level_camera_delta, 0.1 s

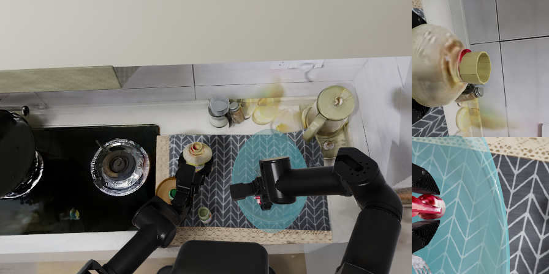R 182 1356 310, 1 100 0, -17 0 99, 37. L -46 1249 450, 24 39 89, 97 0 -26, 62. Camera 1381, -2 92 38, 100 2 0

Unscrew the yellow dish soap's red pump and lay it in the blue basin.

R500501504501500500463 L501502499500501500460
